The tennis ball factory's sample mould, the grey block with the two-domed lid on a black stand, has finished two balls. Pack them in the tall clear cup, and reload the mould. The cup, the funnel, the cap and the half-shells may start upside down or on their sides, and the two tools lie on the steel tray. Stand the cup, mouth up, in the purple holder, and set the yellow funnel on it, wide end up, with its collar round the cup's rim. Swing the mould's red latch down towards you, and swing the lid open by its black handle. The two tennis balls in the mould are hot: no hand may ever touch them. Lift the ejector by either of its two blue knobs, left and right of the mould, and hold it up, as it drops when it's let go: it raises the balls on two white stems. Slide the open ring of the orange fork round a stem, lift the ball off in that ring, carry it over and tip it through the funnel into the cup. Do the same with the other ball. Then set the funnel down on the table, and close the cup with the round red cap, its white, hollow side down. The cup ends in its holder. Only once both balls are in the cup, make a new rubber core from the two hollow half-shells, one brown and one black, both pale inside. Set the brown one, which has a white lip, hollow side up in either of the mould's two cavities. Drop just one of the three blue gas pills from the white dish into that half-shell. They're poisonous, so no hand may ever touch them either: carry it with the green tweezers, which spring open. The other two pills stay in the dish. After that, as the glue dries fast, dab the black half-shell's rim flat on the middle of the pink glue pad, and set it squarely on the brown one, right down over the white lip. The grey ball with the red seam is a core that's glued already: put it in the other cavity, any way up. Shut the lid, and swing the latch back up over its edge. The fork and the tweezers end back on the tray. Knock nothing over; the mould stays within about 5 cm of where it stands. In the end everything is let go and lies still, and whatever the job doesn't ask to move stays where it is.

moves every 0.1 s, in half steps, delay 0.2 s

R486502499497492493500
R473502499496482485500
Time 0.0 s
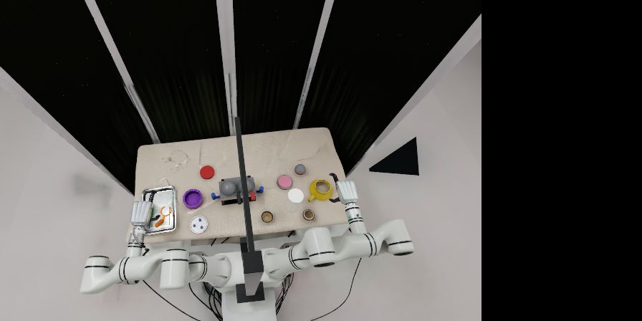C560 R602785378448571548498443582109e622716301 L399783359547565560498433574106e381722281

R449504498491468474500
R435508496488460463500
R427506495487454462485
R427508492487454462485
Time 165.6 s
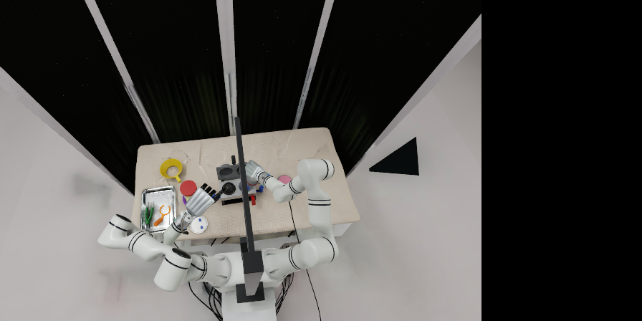C560 R508792395499600498422500563060e556689350 L475746355578543545543410510080e390723314

R452526482
R472526491
R492528499
R500528500
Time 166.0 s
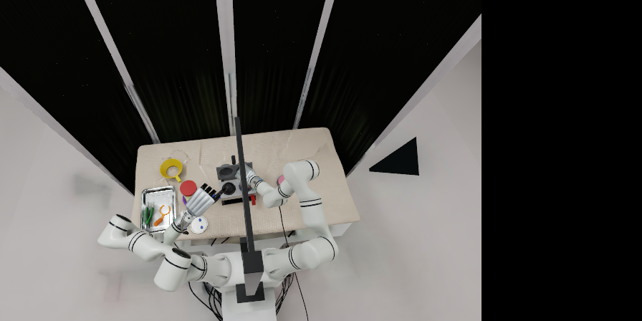C560 R501797393500600500423500564060e548693351 L475746355578543545543410510080e390723314

R502520499
R502516499
R500514500
R500516500
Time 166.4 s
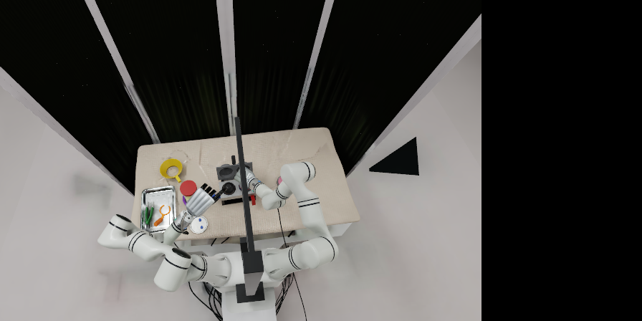C560 R501802393500600500423500564060e546697353 L475746355578543545543410510080e390723314

R501516502
R503516500
R502512499
R502508499500500500526
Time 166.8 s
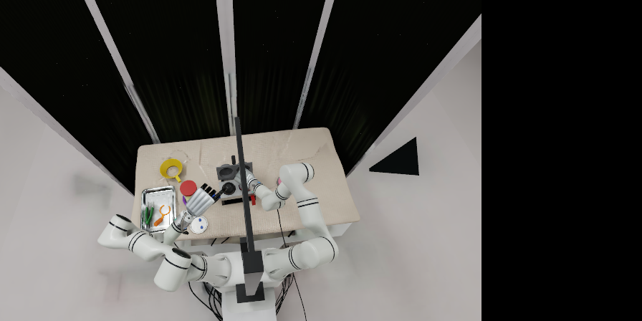C560 R501804393500600500423500564060e546699353 L475746355578543545543410510080e390723314

R500504500500500500526
R500502500500500500514
R502502499500500500505
hold
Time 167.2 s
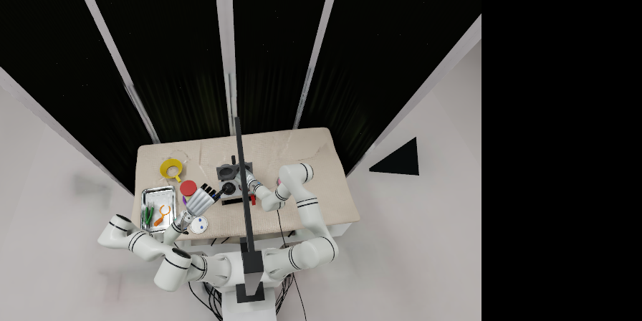C560 R500805393500600500423500564074e546701354 L475746355578543545543410510080e390723314

hold
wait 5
R500488500 L499500514494502502500
R500474500 L497502528487502506500
R503454503501500504500 L494506553476502509500
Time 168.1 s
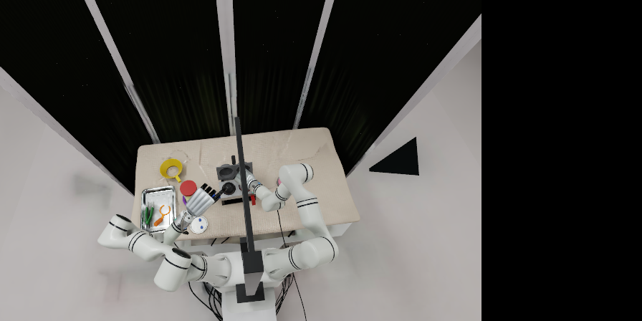C560 R501805393500600499423501564074e547699353 L475746356579544543543411512080e390720315

R506446501502500509500 L493508570470502511500
R520450502502500519500 L491512587469500515500
R534460504503500526500 L492516594464500516500
R555466504504502533500 L491522610463498517500
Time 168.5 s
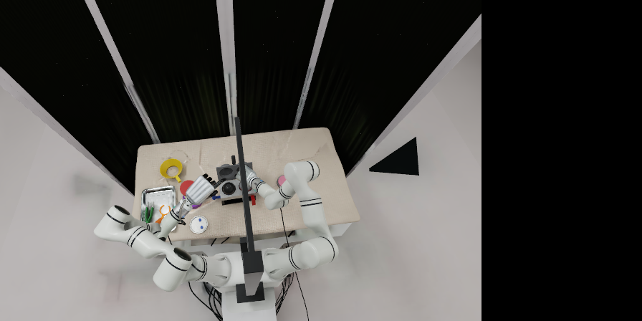C560 R502797393495600500423496563074e552695353 L474748367577555532548417527080e393709319

R564466502504502540500 L492528620460496520500
R575464501504502543500 L495538620458496521514
R576460495505500545500 L495544617458496521514
R564470497505498532500 L498552602458496521507
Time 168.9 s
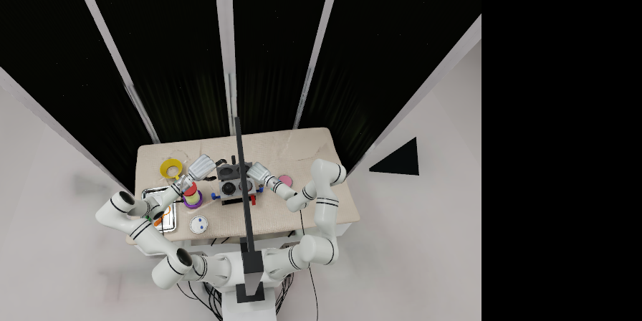C560 R514789392464593501428472564074e578699351 L472754393569572510557438554085e404693326

R547480498505498522500 L503558590458498521500
R521488501503500510500 L509562568460498520500
R510496502 L509562552465500521500
R501496502 L511558530470502520500
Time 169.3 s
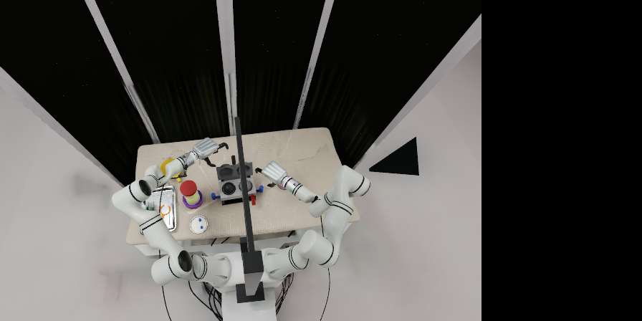C560 R524784391448585503434458563074e593703346 L472764412560579488560465572090e417691334

R500496503 L510556512474504519500
R500496503 L508540504482502512500
R500498503 L504526499489502509500
L504512499495502504500
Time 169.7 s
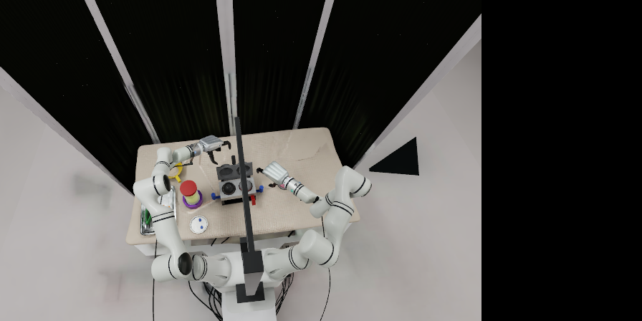C560 R524784391448585503435458563074e593704345 L473773417553580473562485577090e427695341

L502506499
hold
hold
hold
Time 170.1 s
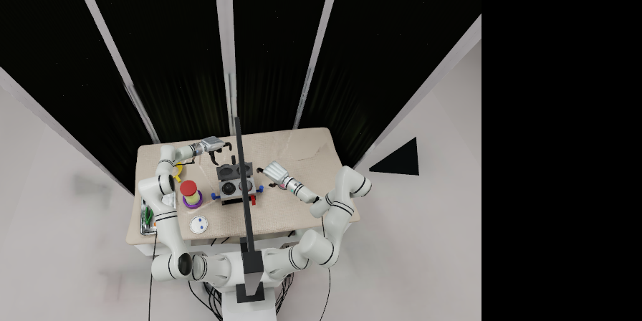C560 R524784391448586503435458563074e593703345 L474775417551581470563489577090e430697342

L504512492493500503496
L506524488485500507500
L511526478485502507500
L512522467486502509500
L510506458494502505500
L507488458504504502500
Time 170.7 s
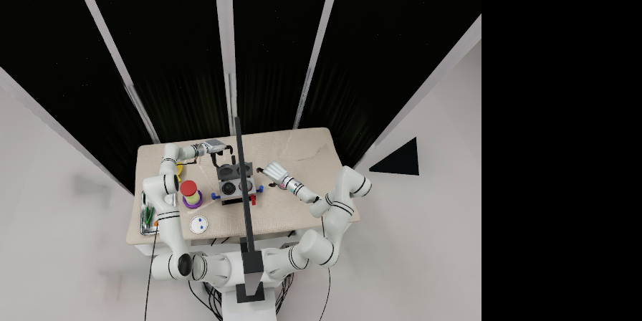C560 R524784391448586503435458563075e593703345 L475780414548580463563499578090e433696343

L508480452509502498500
L510480446510502497500
L512486439510502497500
L511490437513502497500
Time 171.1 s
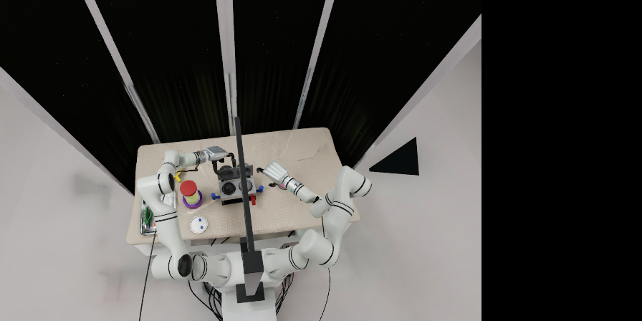C560 R524784391448586503435458563075e593703345 L477779402544582464566497575090e430687338

L511498437512502496500
L511506437512500496500
L509516438512500496500
L511522440509500495500
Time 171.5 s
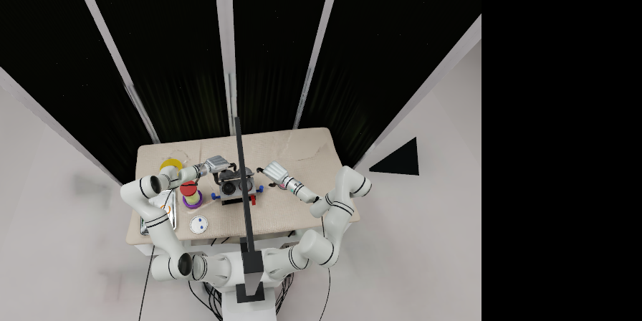C560 R524784391448586503435458563075e593703345 L479780388542586472570489570090e422683333

L509532444509502495500
L510540446509502495500e472546510
L508548450509502495500e474558516
L508552455509500495500
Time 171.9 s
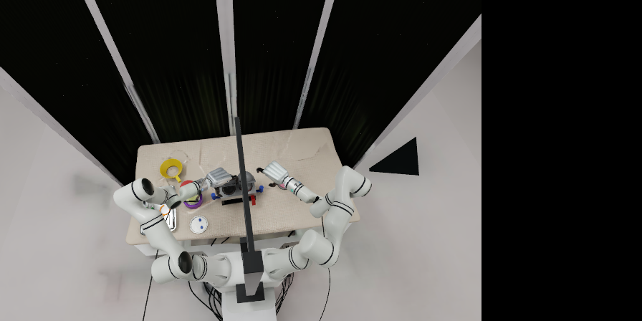C560 R524784391448586503435458563075e593703345 L481786376542588479572482566090e416689333

L505552462510502497500
L504552466507502497500
L503548475506502498500
L502542480506502498500
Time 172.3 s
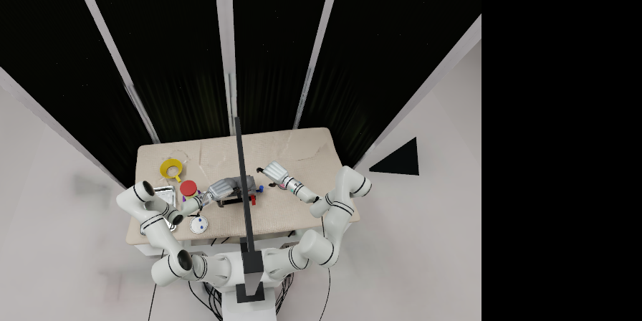C560 R524784391448586503435458563075e593703345 L482796369543589485573476564090e412700336

L503532487
L502526490503502500500
L501518494
L501514494502500499500
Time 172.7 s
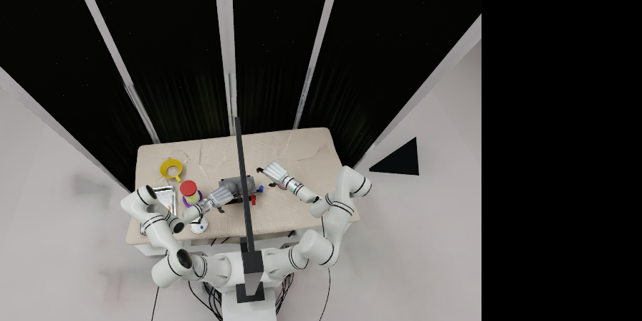C560 R524784391448586503435458563075e593703345 L482804366543589488574472561090e411711337

L500510497
L500508497
L497506497
L497506497
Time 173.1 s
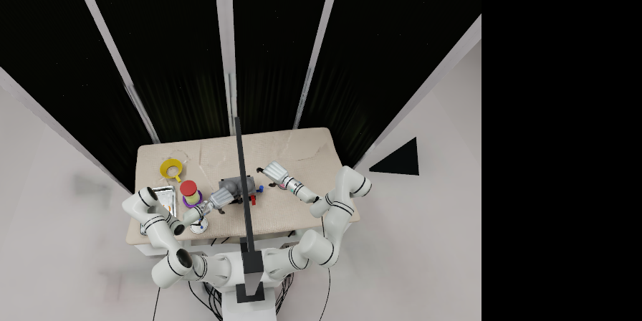C560 R524784391448585503435458563075e593704345 L482805365544589489574471561090e411714337

L497506497
L497506497
L497506497
L497506497
L497506497
L497506497
R499502496507496497500 L497494497501502502500
R498502488512494493500 L496480495
R497510474520492486500 L477460490502500493500
R496516467527488483500 L459446487506500485500
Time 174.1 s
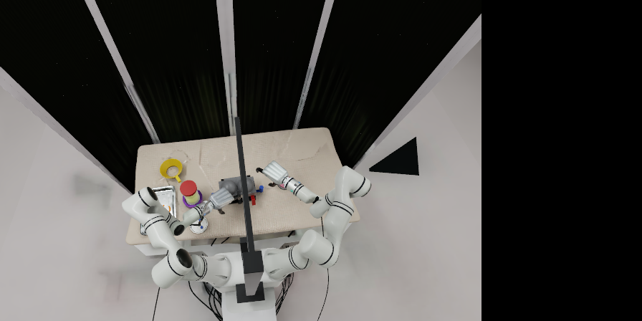C560 R523784391451587507432456559075e593706346 L482804365544589489575471560090e408714335

R496524457530484480500 L419450473514502473500
R501530453535484477500 L392452462521504462500
R502542449538482474460 L385464454519504464500
R503548446541480474460 L402462456516504466500
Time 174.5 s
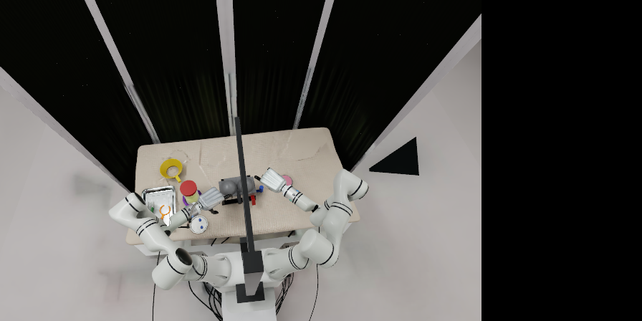C560 R523788384464590525419456539075e594715346 L467793360560580496568452556090e399714327

R500558446544480472485 L450478473509502480500
R497564446547480469500 L487494490503500495500
R491560454541482472500 L503498497
R487552462535484477500
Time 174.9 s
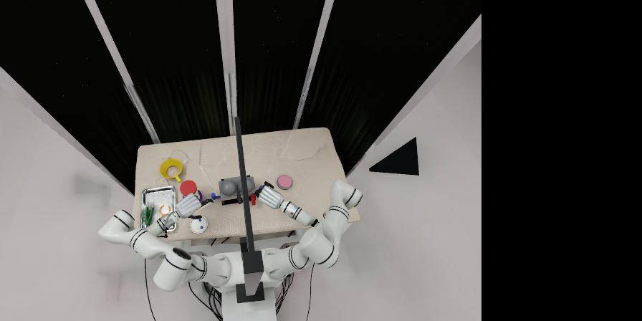C560 R523798374478582552406467512036e594731344 L455789355571570500560439551090e391721318

R490536475524488485500
R495524484514492491500
R498510494506498495500
R499506496
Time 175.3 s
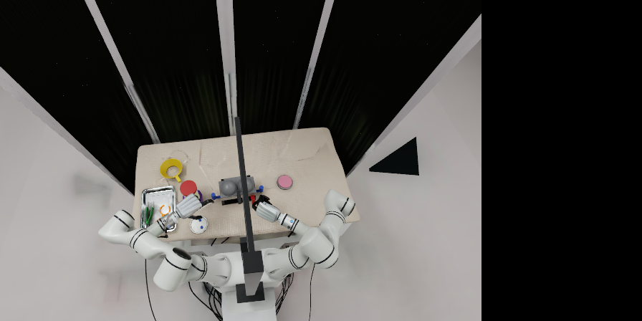C560 R521805369482574565403478499036e592741341 L455789355571570500560439551090e392721318

R500504497
R500502497
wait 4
R487514493512494493500
R473526486526490484500
R463532483529488482500
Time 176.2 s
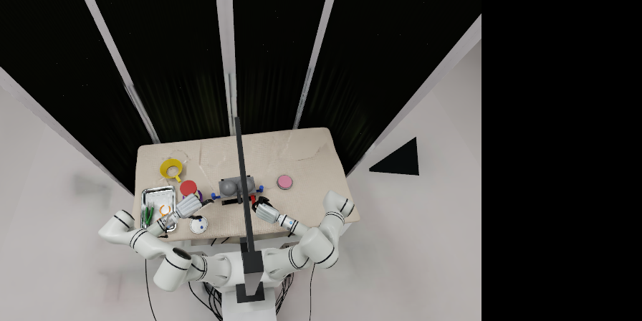C560 R520807368484570569402482496036e591745340 L455789355571570500560439551090e391721318

R463532486529490482500
R471528503521492485500
R479524515514494491500
R486516521512498493500
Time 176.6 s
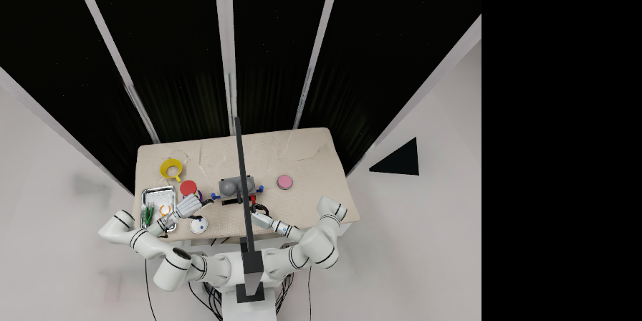C560 R513814365487558581401496486036e587751338 L455789355571570500560439551090e391721318

R490514516505498496500
R494510515
R497506515
R496506514
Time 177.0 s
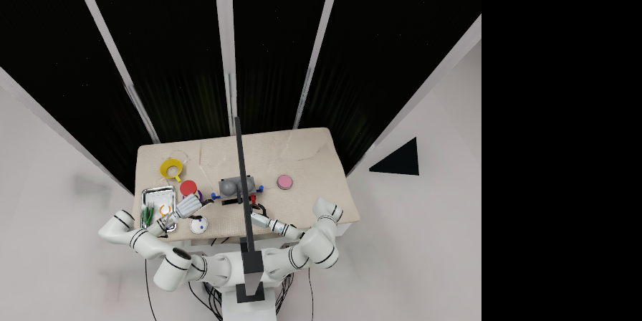C560 R511817369488555583401500485036e584754338 L455789355571570500560439551090e391721318

R496506514
R496506514
R496506511
R497502505503500500473
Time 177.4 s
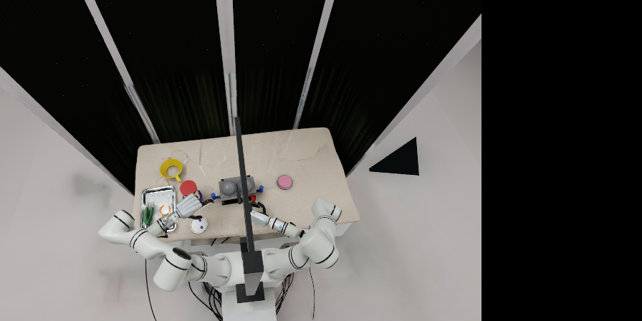C560 R511818372488554583401500485036e583754338 L455789355571570500560439551090e391721318

R496500501501500502473
R497498500500500500492
hold
hold
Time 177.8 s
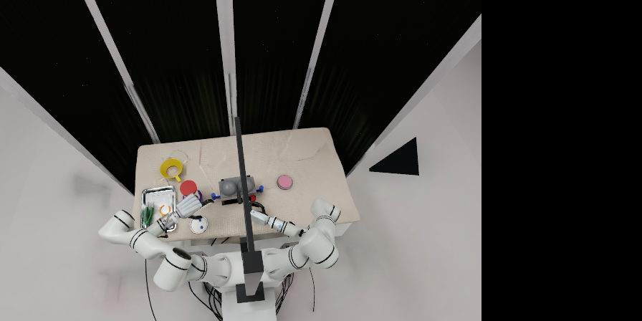C560 R511819373488554583401500485017e582755338 L455789355571570500560439551090e391721318

hold
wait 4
R500492500486500499500
R500486500471500496500
R498482501465500495500
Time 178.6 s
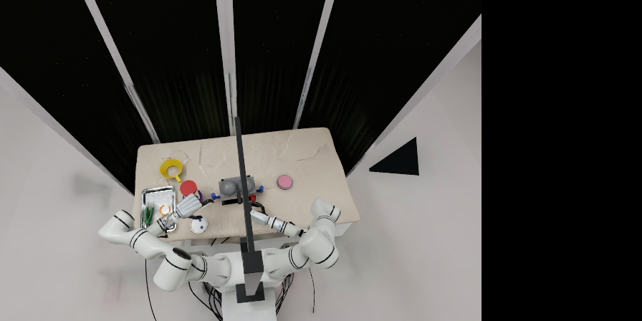C560 R511818372488557581401500485017e583751340 L455789355571570500560439551090e391721318

R498482501468500495500
R498480504468500495500
R499480506468500495500
R498480507468500495500
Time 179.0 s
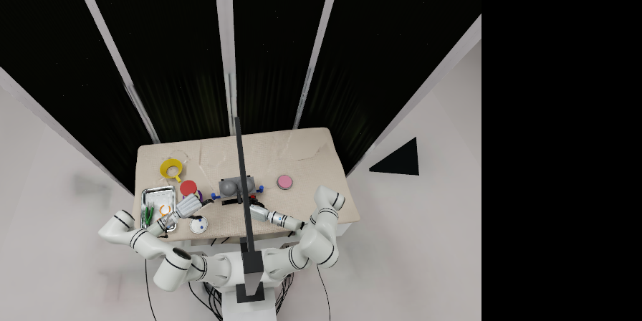C560 R511816372491576564401500485017e583737348 L455789355571570500560439551090e391721318

R498478510469500494500
R499478511469500494500
R499478514469498494500
R498480517471498496500
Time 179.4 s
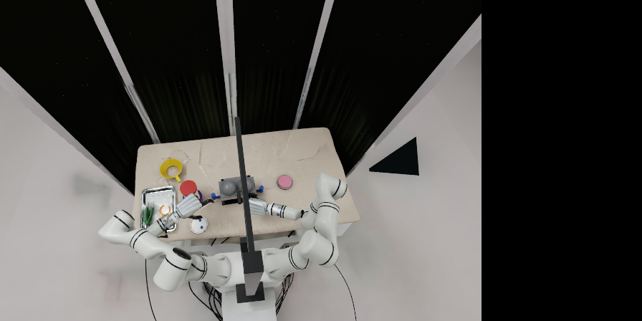C560 R511813373494589545401500486017e581723352 L455789355571570500560439551090e391721318

R497480518472498494500
R497480518472498494500
R498482520474498493500
R498482520475496495500
